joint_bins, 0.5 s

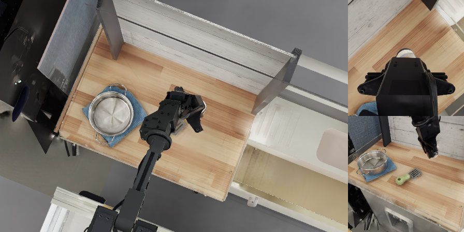R joints 3 8 22 -18 46 54, 341 -20 70, 23 -21 -95, -66 -75 1, 23. Camera 162 -45 1351, 12 4 -99, 39 -92 0

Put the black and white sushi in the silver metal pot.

176 113 149 119 131 156 0
